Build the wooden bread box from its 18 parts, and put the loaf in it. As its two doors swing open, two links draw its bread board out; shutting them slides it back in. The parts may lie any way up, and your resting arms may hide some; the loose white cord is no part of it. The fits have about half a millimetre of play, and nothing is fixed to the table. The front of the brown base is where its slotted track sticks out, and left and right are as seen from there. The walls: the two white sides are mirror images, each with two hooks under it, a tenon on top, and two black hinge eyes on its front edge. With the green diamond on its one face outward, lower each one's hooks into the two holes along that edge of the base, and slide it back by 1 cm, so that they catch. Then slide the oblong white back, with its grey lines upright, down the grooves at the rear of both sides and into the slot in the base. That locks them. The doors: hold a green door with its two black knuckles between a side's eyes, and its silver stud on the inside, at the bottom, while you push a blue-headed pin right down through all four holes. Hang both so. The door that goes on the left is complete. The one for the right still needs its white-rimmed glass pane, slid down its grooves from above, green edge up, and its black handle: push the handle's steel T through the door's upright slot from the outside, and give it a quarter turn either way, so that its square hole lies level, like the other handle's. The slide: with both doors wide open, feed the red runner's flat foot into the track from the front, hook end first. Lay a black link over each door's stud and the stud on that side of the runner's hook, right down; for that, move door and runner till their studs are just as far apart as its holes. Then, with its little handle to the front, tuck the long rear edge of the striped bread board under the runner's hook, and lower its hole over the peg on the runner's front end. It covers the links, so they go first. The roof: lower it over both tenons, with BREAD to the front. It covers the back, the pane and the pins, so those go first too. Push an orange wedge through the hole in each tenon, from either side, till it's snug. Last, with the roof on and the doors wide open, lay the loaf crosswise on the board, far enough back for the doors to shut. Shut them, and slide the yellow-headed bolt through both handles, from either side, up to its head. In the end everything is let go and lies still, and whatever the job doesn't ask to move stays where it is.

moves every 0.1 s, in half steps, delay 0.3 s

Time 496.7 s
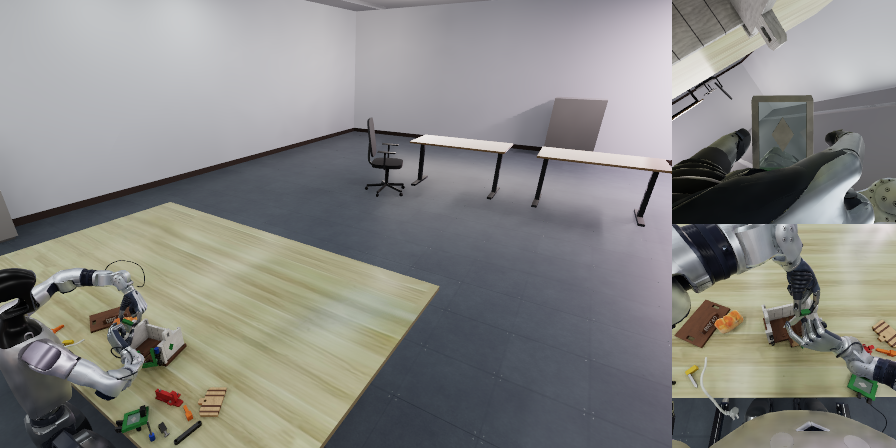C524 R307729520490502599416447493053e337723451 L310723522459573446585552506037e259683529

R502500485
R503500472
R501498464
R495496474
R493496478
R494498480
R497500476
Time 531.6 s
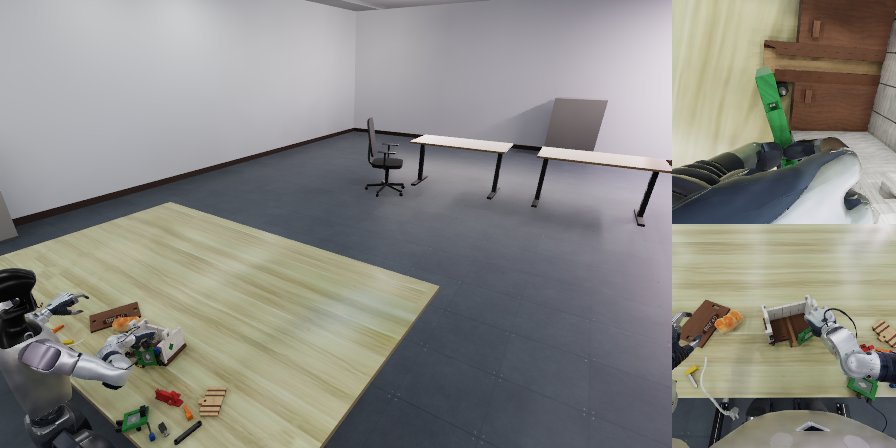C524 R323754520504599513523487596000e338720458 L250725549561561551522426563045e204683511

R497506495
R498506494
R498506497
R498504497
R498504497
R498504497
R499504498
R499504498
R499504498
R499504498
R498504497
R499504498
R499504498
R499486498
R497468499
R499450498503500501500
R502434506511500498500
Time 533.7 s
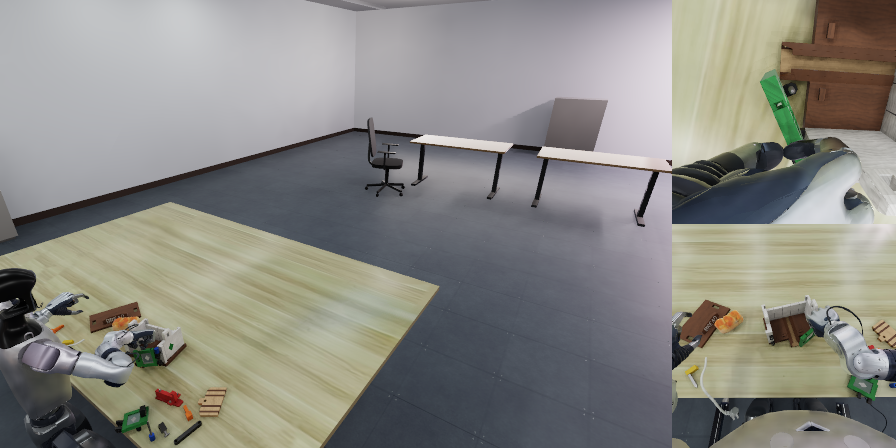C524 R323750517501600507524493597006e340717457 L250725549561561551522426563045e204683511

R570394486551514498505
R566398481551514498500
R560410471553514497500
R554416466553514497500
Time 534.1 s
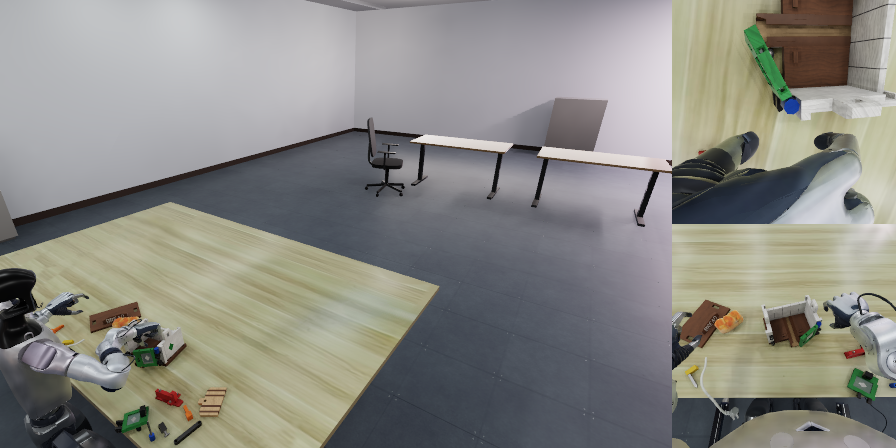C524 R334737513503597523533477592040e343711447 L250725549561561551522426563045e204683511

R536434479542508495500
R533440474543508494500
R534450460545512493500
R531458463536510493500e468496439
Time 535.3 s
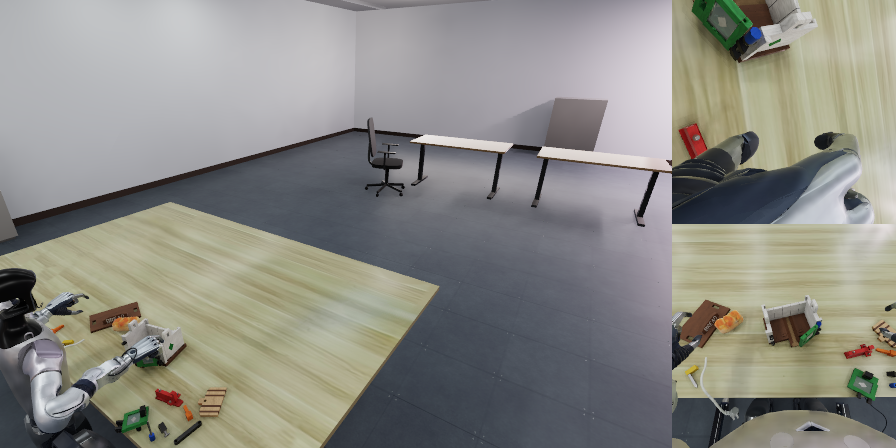C524 R352727488510572569555438556040e327707410 L250725549561561551522426563045e204683511

R509486485512502490500
R510488486511504491500
R509490485509504492500
R509490485509504492500
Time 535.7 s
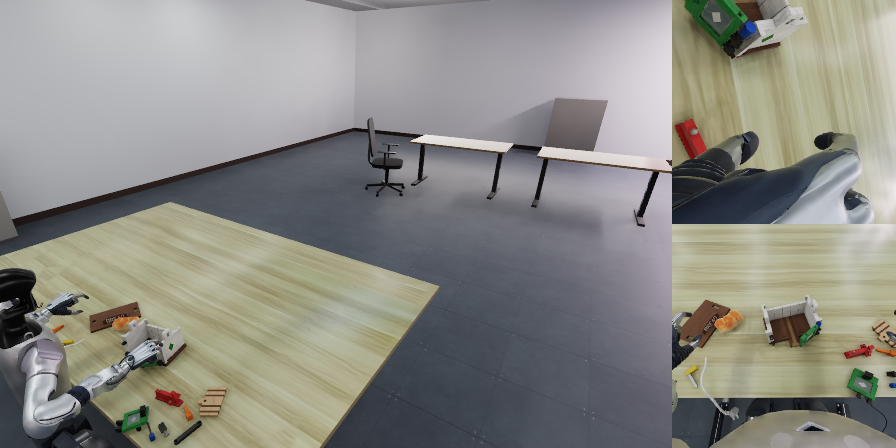C524 R353726485511567573555434552040e323707407 L250725549561561551522426563045e204683511

R508490490509502492500
R507488496506500491500
R506488498505500492500
R504488500503500493500e494506499
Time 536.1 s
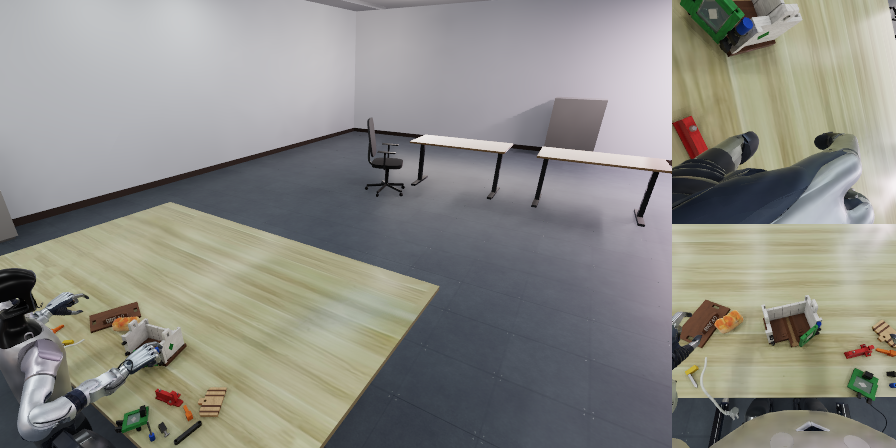C524 R354727482513564576556432548040e321708406 L250725549561561551522426563045e204683511

R504488500503502493500
R504490500502502492500
R503490501500500493500
R501492502
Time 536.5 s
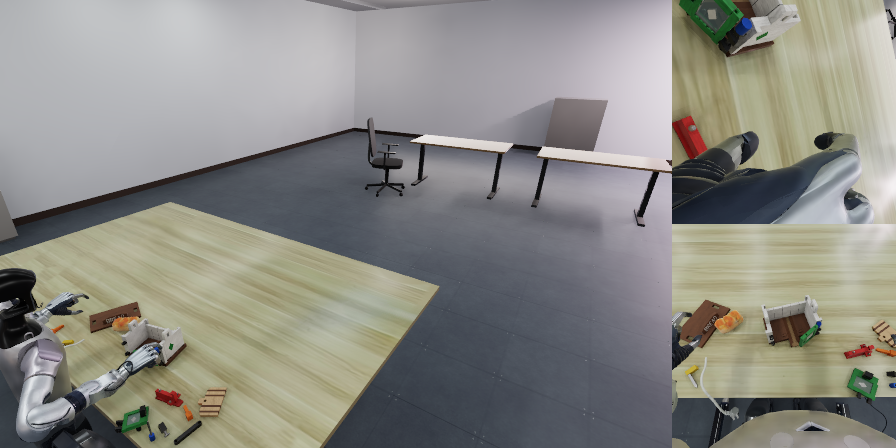C524 R354727482513563576556432547040e320708406 L250725549561561551522426563045e204683511

R501494502
hold
hold
hold
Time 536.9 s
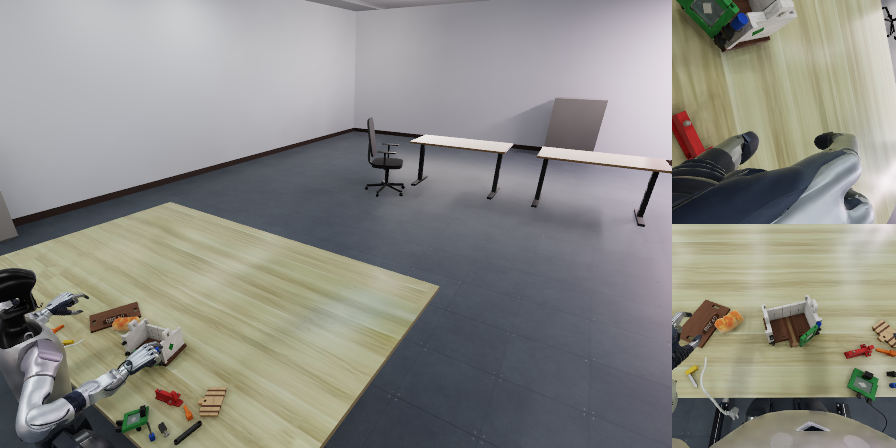C524 R355726482516563576554430547040e320708406 L250725549561561551522426563045e204683511

hold
R482512521488494500460
R463522543476488499460
R449532554466486498483
R448540552460486500500
R449542550457488499500
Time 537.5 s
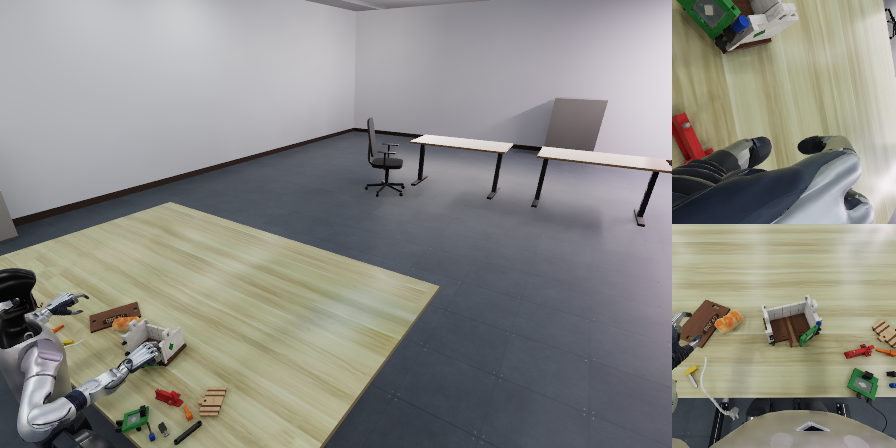C524 R353726484514565575552431550009e321708407 L250725549561561551522426563045e204683511

R449546550457488499500e543536567
R447550548455488500500e534548576
R445552547455486500500
R445550547454486499500
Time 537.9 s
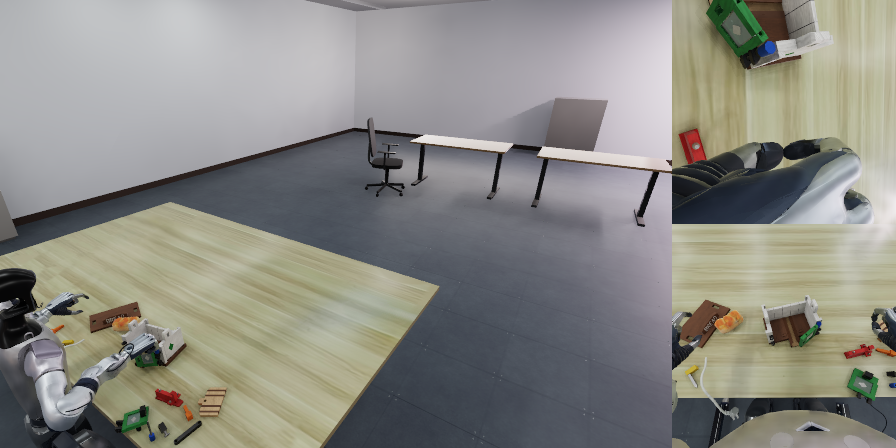C524 R343729497508580559543443571000e332712419 L250725549561561551522426563045e204683511

R449552547454486499500
R453548545457488496500
R462544536462488496500
R467536530469490496500
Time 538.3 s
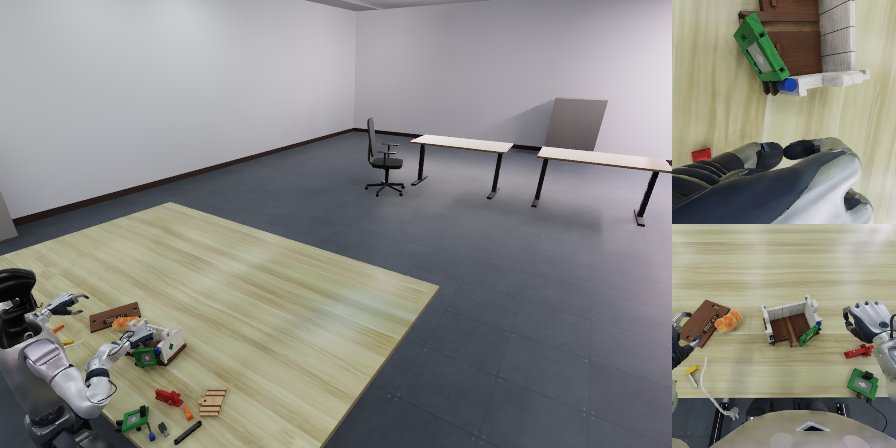C524 R334734506504590543536459584000e336719432 L250725549561561551522426563045e204683511

R485524517479494497500
R486518516485496498500
R489512516486496497500
R485510521489494498500
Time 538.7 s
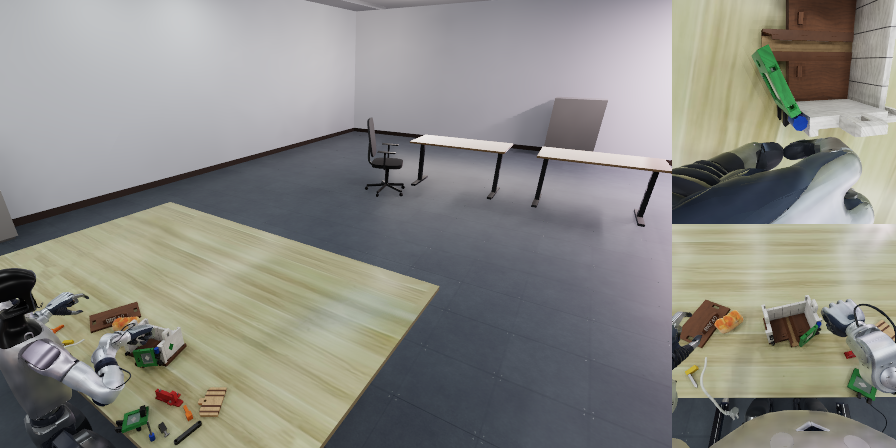C524 R327740513502597525529476593000e337722446 L250725549561561551522426563045e204683511

R489508516491496496500e493508526
R490508514492496498500
R492504517493496497500
R495502515493498497500
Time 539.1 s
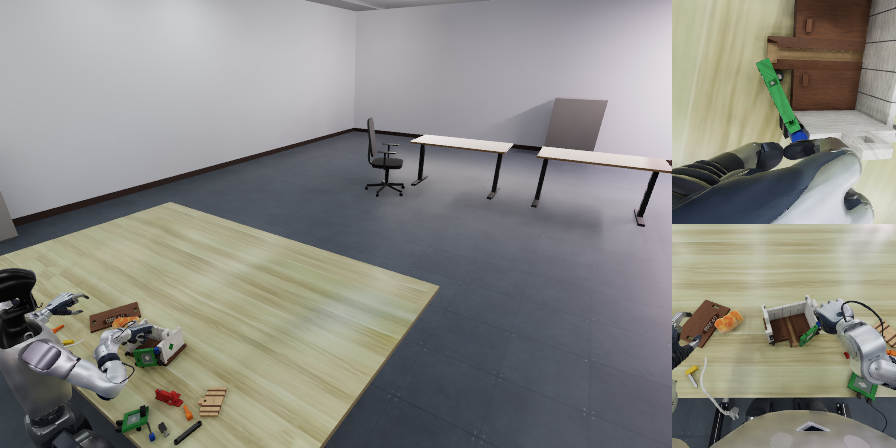C524 R325742516502599517526483595000e337723451 L250725549561561551522426563045e204683511

R492504517493496497500
R493504512493498497500
R497502507
hold
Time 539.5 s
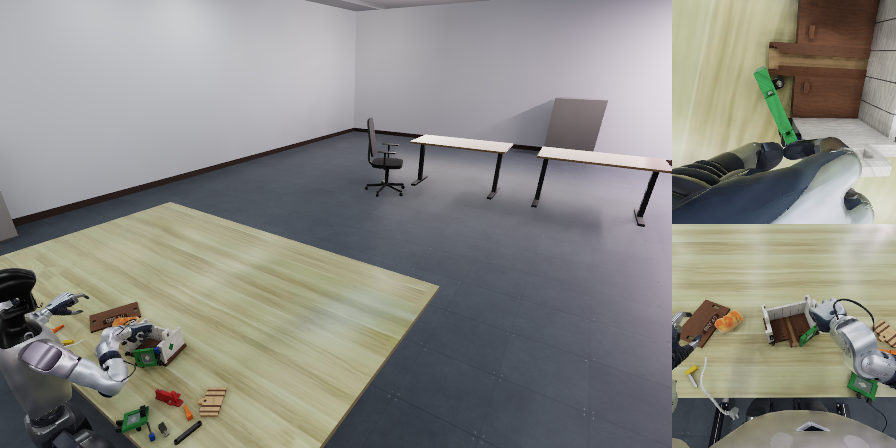C524 R323743518502599513524487596000e336724454 L250725549561561551522426563045e204683511

R500498504
R500496504
R500496504
R499496503
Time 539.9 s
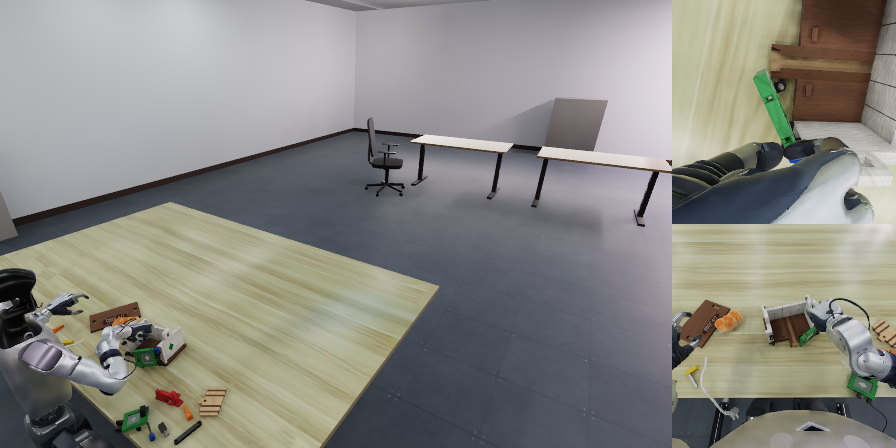C524 R322744518502599510523490597000e336724456 L250725549561561551522426563045e204683511

hold
hold
hold
R501508502
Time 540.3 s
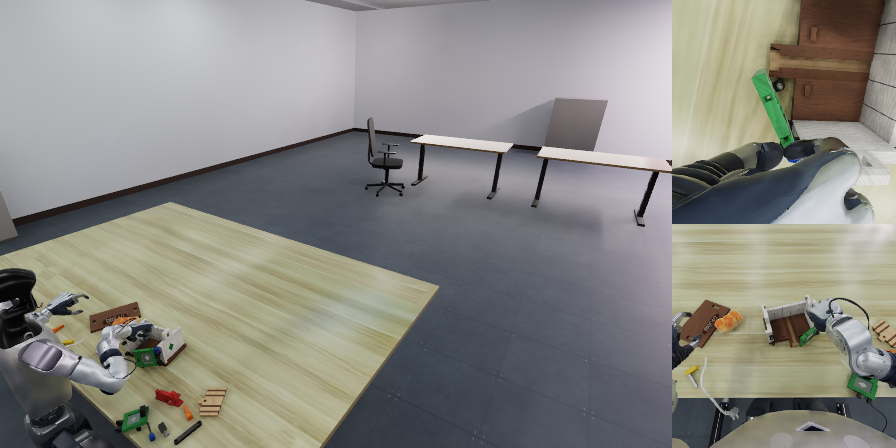C524 R322744519503599510523489597000e336724456 L250725549561561551522426563045e204683511

R501516502
R501520502
R499524498
R499524498
R499524498
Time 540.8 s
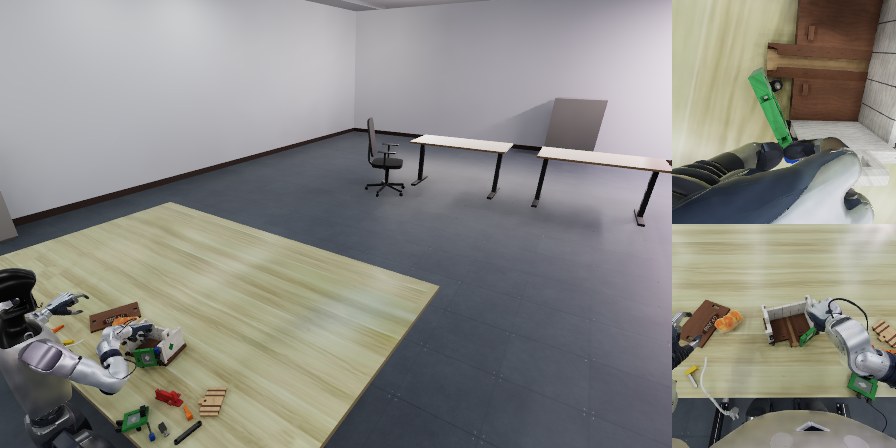C524 R323745519503599511524489597000e335724456 L250725549561561551522426563045e204683511

R500524500
R499524498
R499524498
R499522498
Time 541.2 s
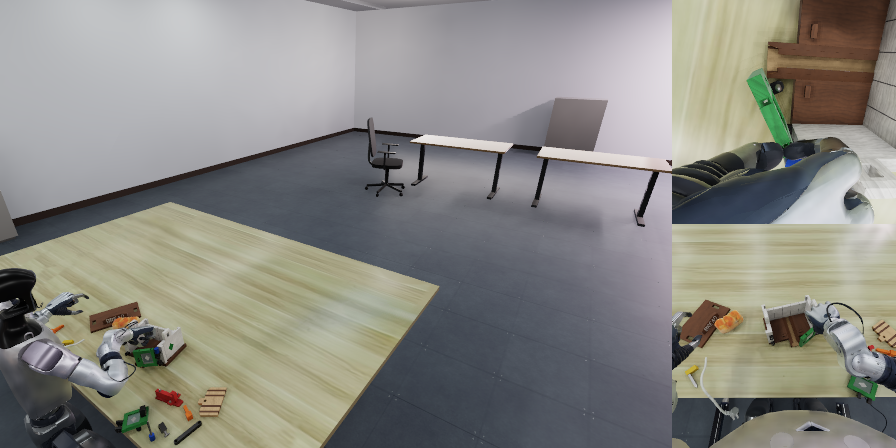C524 R323749519503599511524488596000e334725455 L250725549561561551522426563045e204683511

R497518499
R496520498
R496520498
R498520497
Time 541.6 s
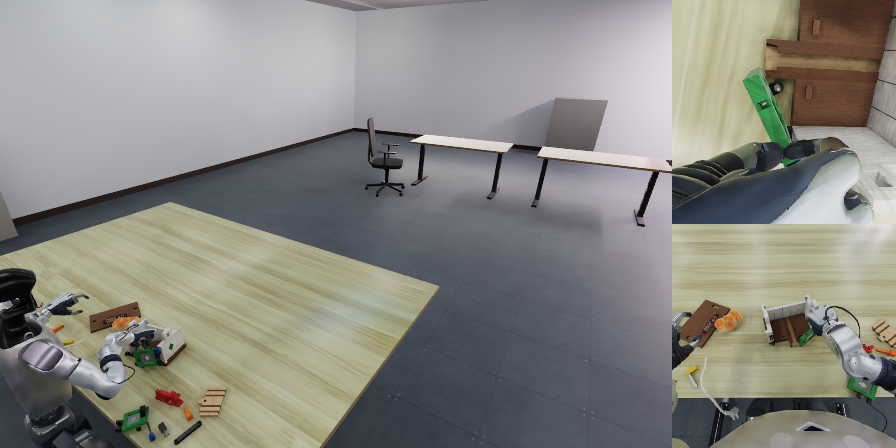C524 R323752519504599511524488596000e334727454 L250725549561561551522426563045e204683511

R495514496
R495508496
R495508496
R497508495
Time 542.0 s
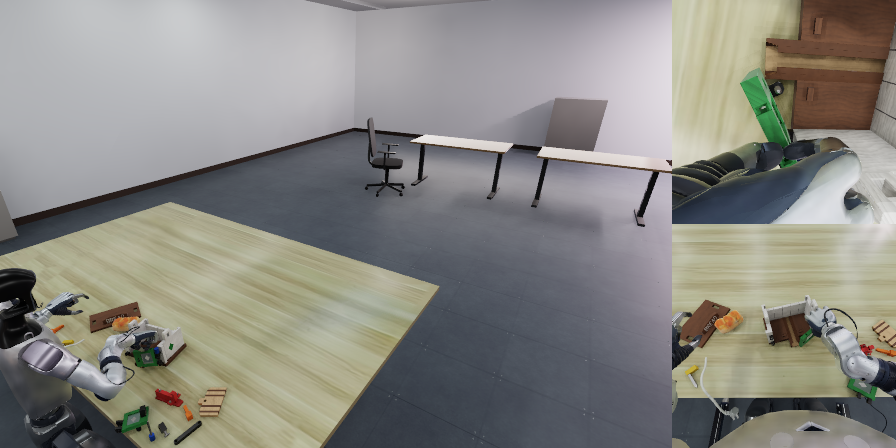C524 R323754519504599512524488596000e333727454 L250725549561561551522426563045e204683511

R497508495
R497508495
R497508495
R497506495
R497506495
R497506495
R498506497
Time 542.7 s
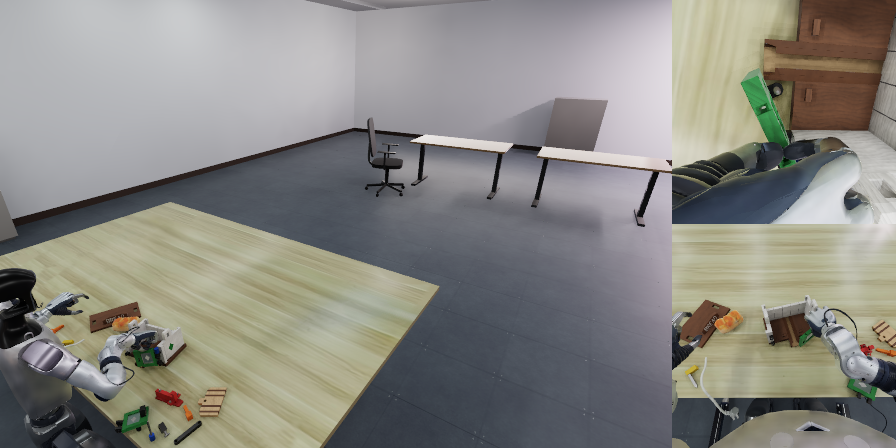C524 R323754520504599513523487596000e333727454 L250725549561561551522426563045e204683511

R498504497
R498504497
R498504497
R498504497
R498504497
R498504497
R499504498
R499504498
R498504497
R498504497
R499484498
R500466500500500500500
R500450500
R503432505511500498500
R529414505525506498540
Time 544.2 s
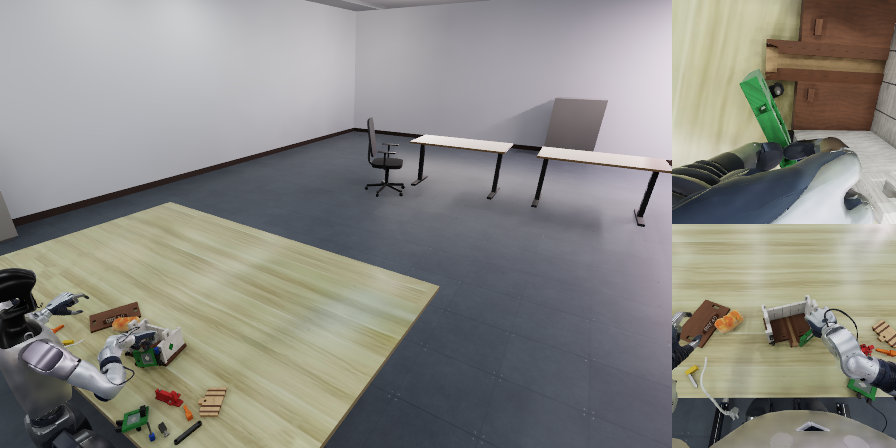C524 R323754518503600508524492597000e334727453 L250725549561561551522426563045e204683511

R549406502534510497540
R568396495542516499531
R573390491548516500510
R575392483550518501505
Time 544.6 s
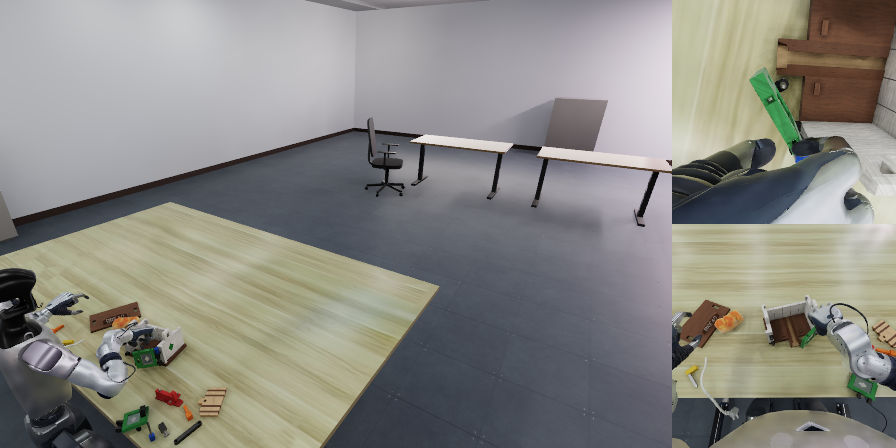C524 R326745516503599512526488596033e336723451 L250725549561561551522426563045e204683511

R570396479552518500500
R564408471553516497500
R562418463553516497500
R542434476542512495500e481502448
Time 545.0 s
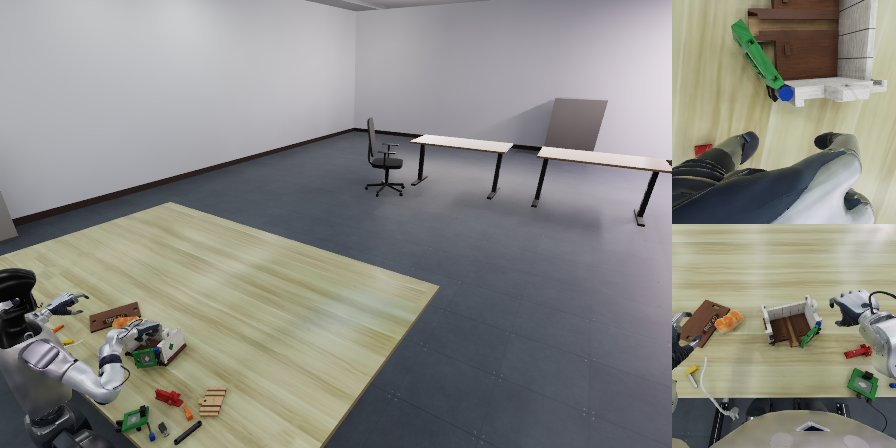C524 R337734512502596529535472589040e339719442 L250725549561561551522426563045e204683511

R536442470542512492500e469510444
R539450456544514491500
R535458459534512490500
R531456459538510490500
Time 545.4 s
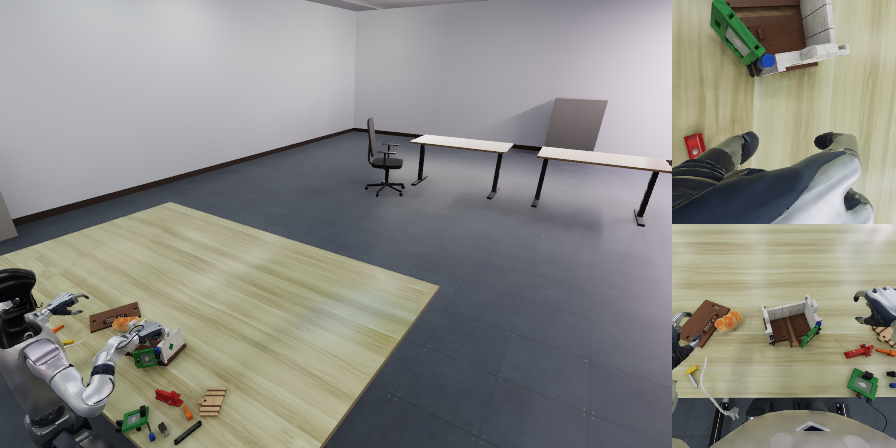C524 R345727505503587549545455577040e335717427 L250725549561561551522426563045e204683511

R528466454538510490500
R528480447535510492500
R526474459531508489500
R522478467524508489500e457510478
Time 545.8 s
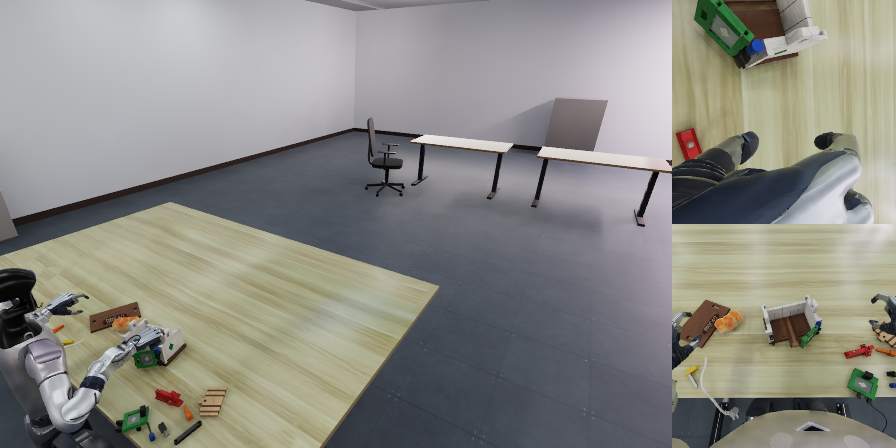C524 R349727494507578562552444565040e327718417 L250725549561561551522426563045e204683511

R517484470521506492500e463510483
R515486476515506490500
R513488480512504490500
R513488482512504492500
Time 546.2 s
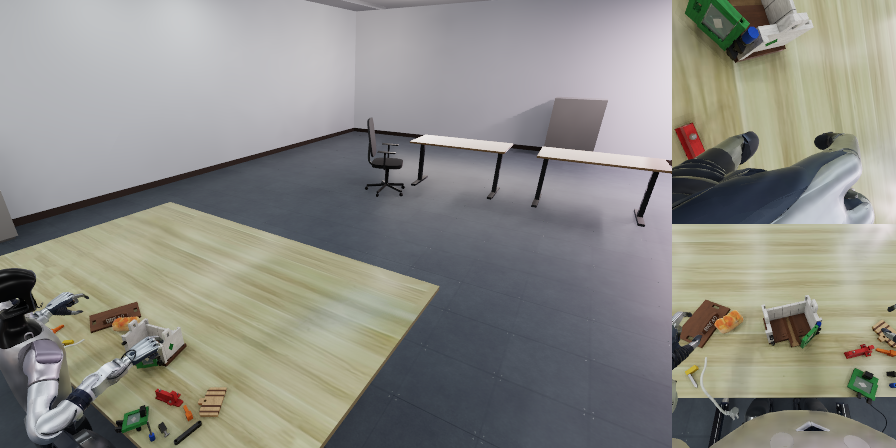C524 R352726488510569571555436554040e318718410 L250725549561561551522426563045e204683511

R511490484510504494500
R511490484510504494500
R511490484510506494500
R510490486508504495500
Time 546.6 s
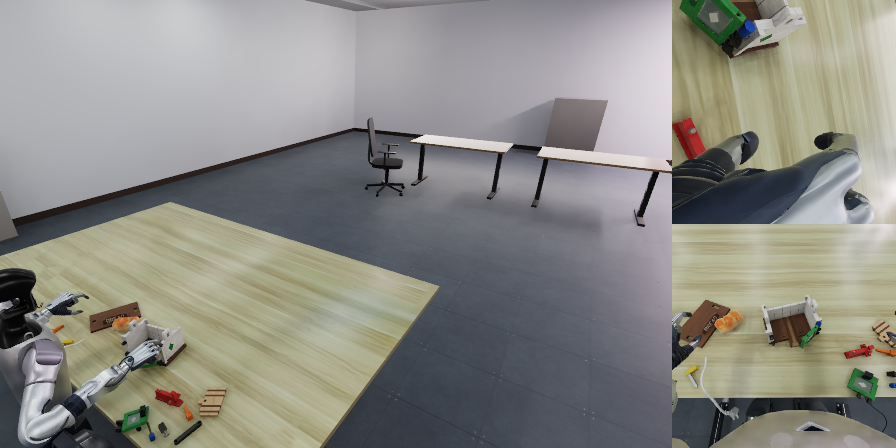C524 R353727484512566574554433551040e314719408 L250725549561561551522426563045e204683511

R509488492506504494500
R508488497506502494500
R506488498504502495500
R506490498504502495500
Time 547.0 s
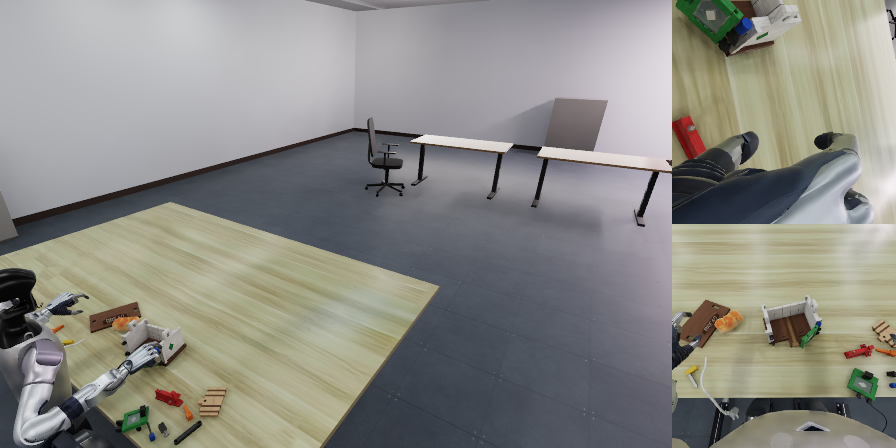C524 R354727483513564576554431548040e313719407 L250725549561561551522426563045e204683511

R506490498503502493500
R504490500503502493500
R503494498
R503496498
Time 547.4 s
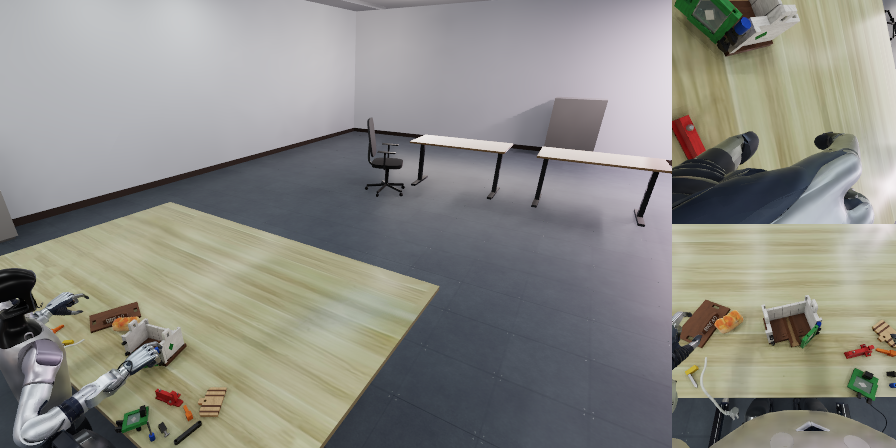C524 R354726482514562577554430547040e313719407 L250725549561561551522426563045e204683511

hold
hold
hold
hold
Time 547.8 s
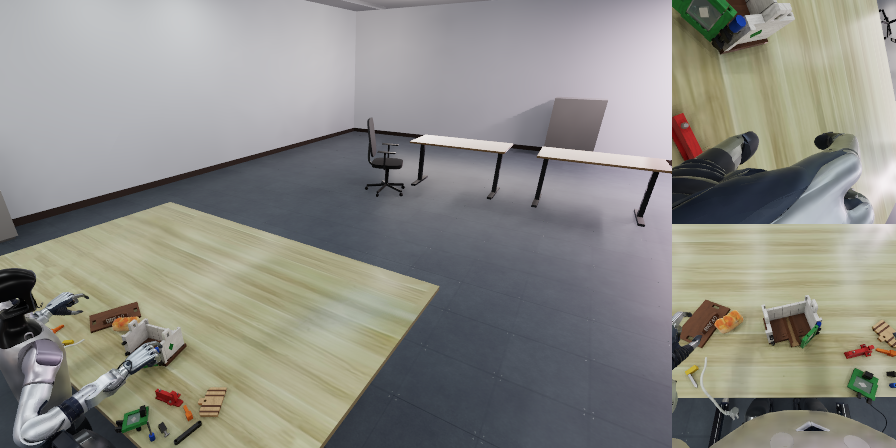C524 R355725482516562577553429546040e313719407 L250725549561561551522426563045e204682511

L510468496497504499460
L516436492494510499460
L540454477487524499477
L564498463479536497500
L575530454477544501500
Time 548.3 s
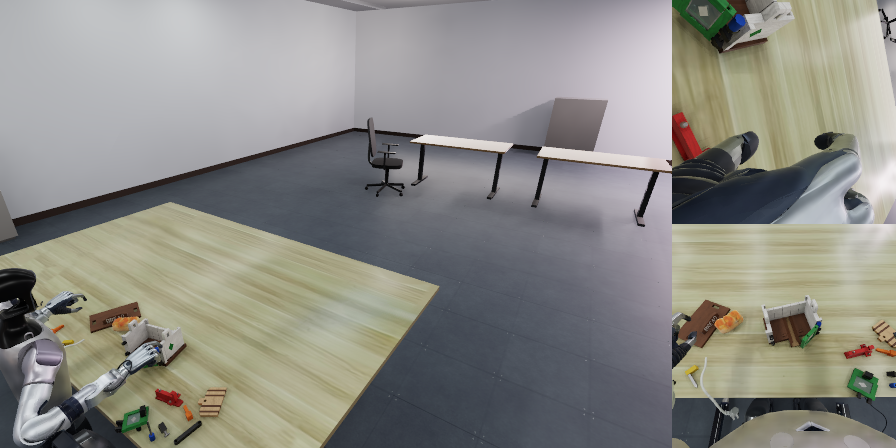C524 R355725482516562577553429546040e313719407 L249722550560562551523426563013e204681510

L570534453482544505500
L545522466490530504500
L542522466492530505500
L548528460490532506500
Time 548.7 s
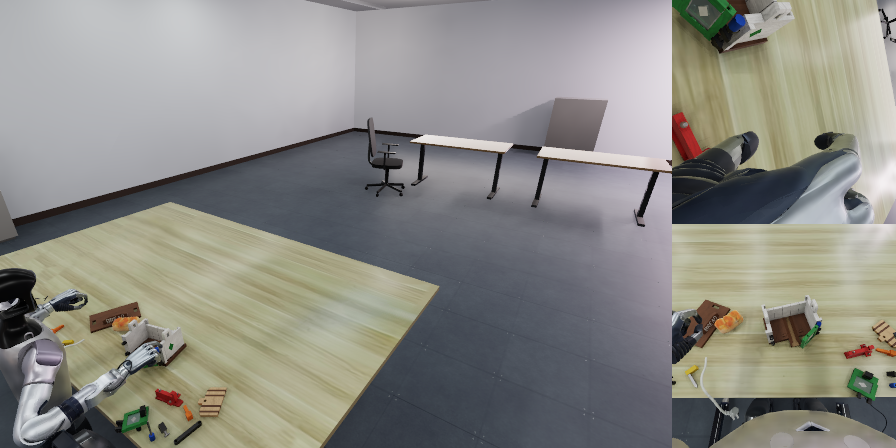C524 R355725482516562577553429546040e313719407 L260722543568567529537435566000e204678507

L542524466492528505500
L540524462493528507500
L541526457494532509500
L536520463495528508500
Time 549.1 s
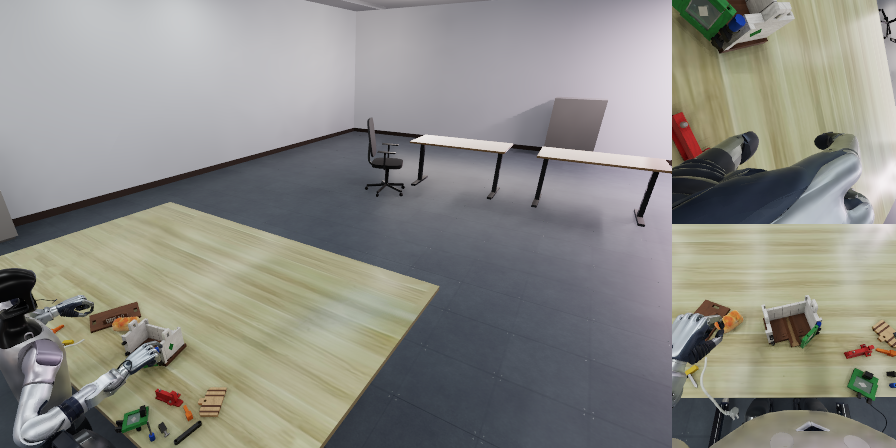C524 R355725482516562577553429546040e313719407 L266726538570570514548440564000e204681510

L534522460498530508500
L538526452498534511500
L535520459498528508500
L534522460499530510500
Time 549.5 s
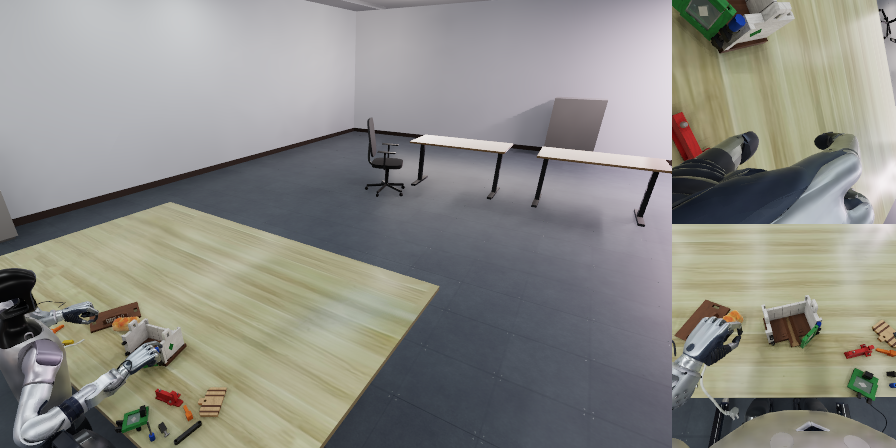C524 R355725482516562577553429546040e313719407 L272731532567574499560445558000e205686514

L538526452500534512500
L534518460500528507500
L527520461505528511500
L527528457505532516500
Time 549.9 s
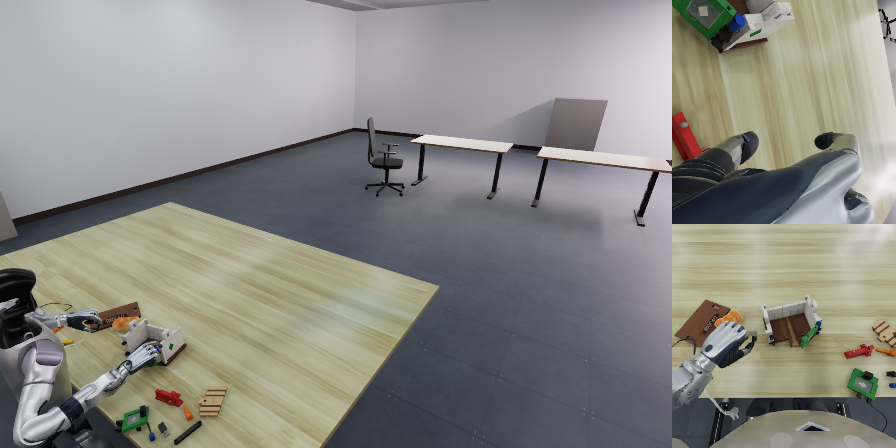C524 R355725482516562577553429546040e313719407 L279737523560578483575452546000e207690517

L536534441507540519500
L533536441508540521500
L531536445511540521500
L527536449511540521500
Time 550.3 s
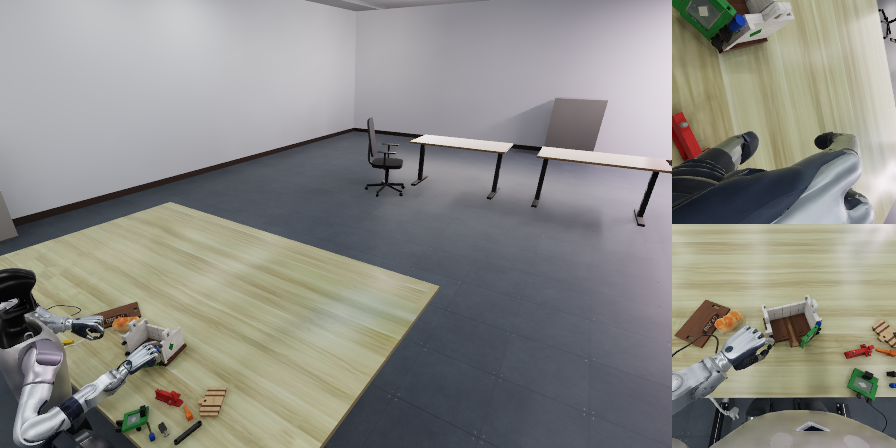C524 R355725482516562577553429546040e313719407 L284742515549583474586459531000e211696521

L524536456514538522500
L520534461517534523500
L513522473514524515500e527524509
L512518478513520513500e523522507
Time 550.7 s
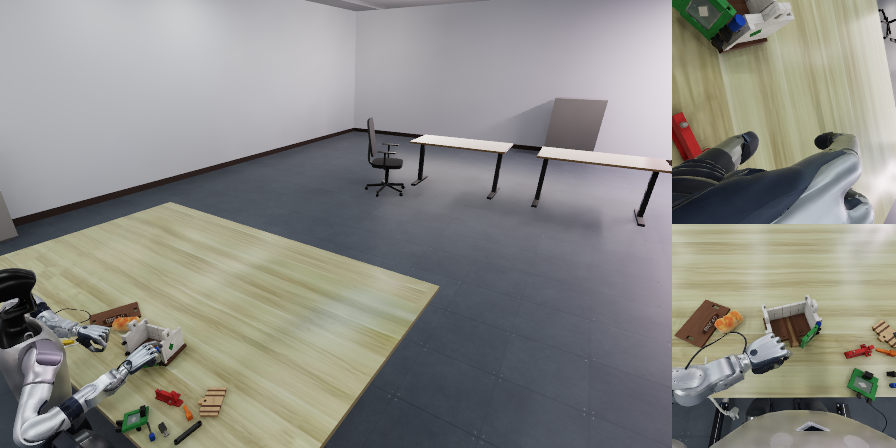C524 R355725482516562577553429546040e313719407 L289748507533589469594469511000e217702525

L513514482513520509500
L518512479513522509500
L512510485512518507500
L510508486509514506500
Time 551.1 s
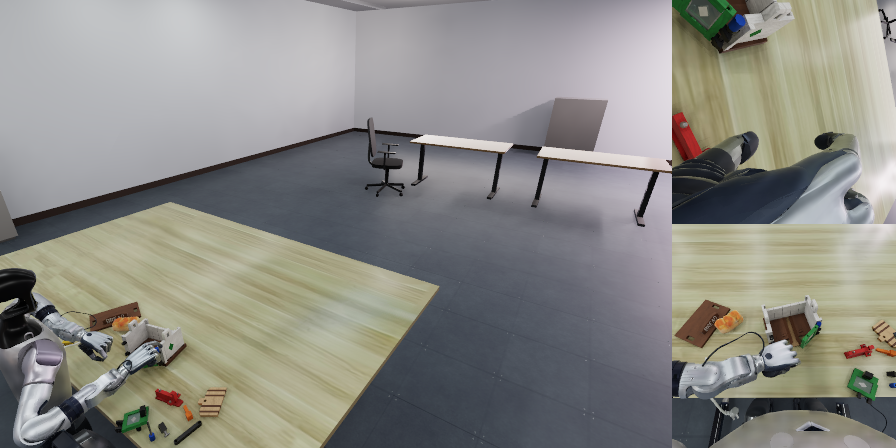C524 R355725482516562577553429546040e313719407 L291753501517594471598480493000e223706527

L511508491510514505500
L512506490512514507500
L512506490512516507500
L512506490512514507500
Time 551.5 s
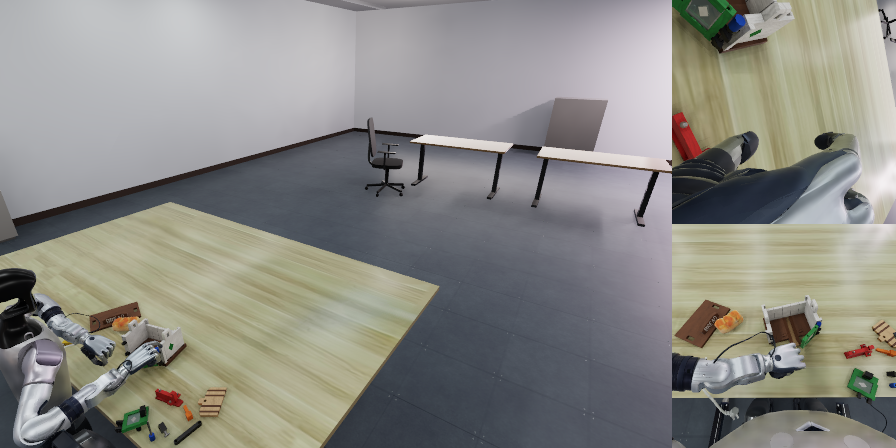C524 R355725482516562577553429546040e313719407 L292756499510596475598486485000e228708528

L507504493509510504500
L507498496504506500500
L504494500
L506492498
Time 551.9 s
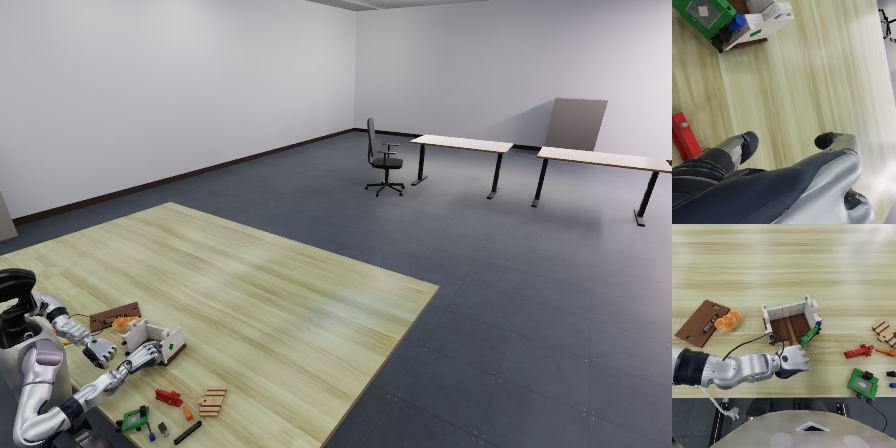C524 R355725482516562577553429546040e313719407 L293758497503598479597492477000e232709529

L508492497
L508492497
L505492497
L503494498
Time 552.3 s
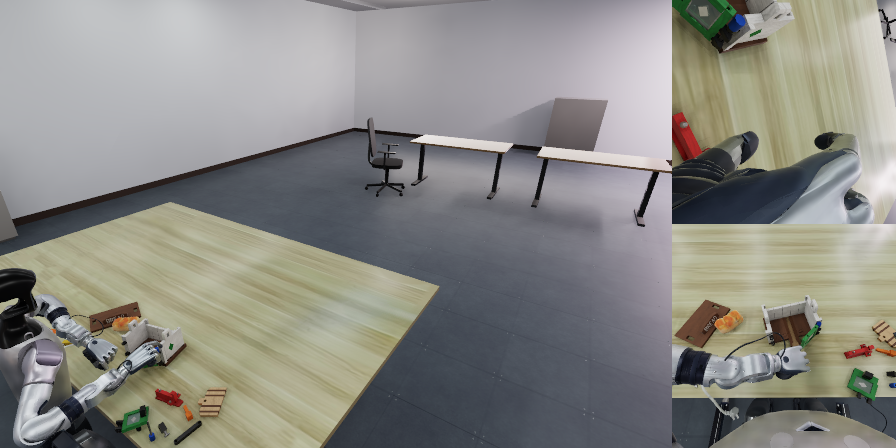C524 R355725482516562577553429546040e313719407 L293759498502598480597494476000e232709529

L503494498
L502496499
hold
hold
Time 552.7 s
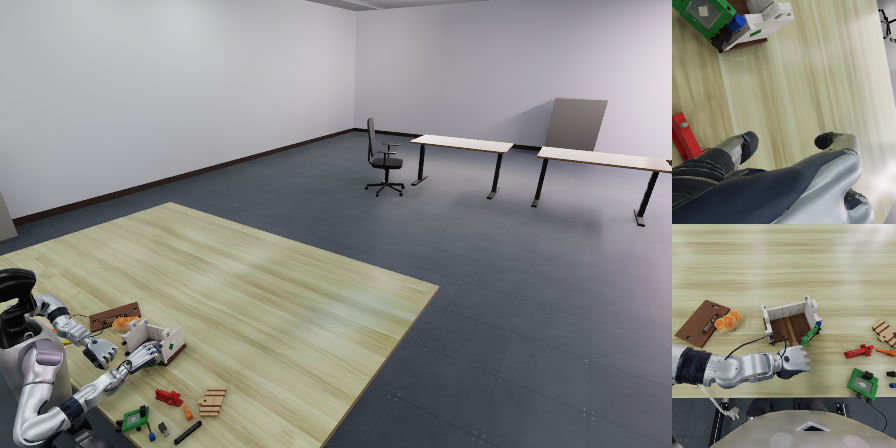C524 R355725482516562577553429546040e313719407 L294758497503598481597493475000e233709529

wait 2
L505512497511510510500
L513522494521518518500
L515532493528524522500
L511536498531522526500
